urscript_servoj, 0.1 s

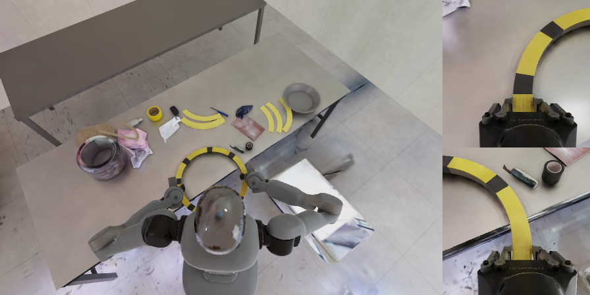R joints -25 41 -49 116 101 -28 61, 421 -121 29, 46 12 -88, 25 -97 0, 35. L joints 92 -35 -12 -132 -92 23 -69, 314 284 28, 46 13 -88, 26 -97 0, 35. Camera -115 -12 1431, 45 3 -89, 6 -100 0
servoj([-0.4381, 0.7149, -0.8523, 2.0328, 1.7605, -0.4945, 1.0591]) # right
rq_move(167) # right
servoj([1.6124, -0.6191, -0.2136, -2.2987, -1.5998, 0.3966, -1.2095]) # left
rq_move(167) # left

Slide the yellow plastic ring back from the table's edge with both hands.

servoj([-0.3480, 0.8123, -0.8972, 1.9570, 1.8069, -0.4810, 1.0793]) # right
rq_move(255) # right
servoj([1.5782, -0.5392, -0.2617, -2.2418, -1.6680, 0.3990, -1.1411]) # left
rq_move(255) # left
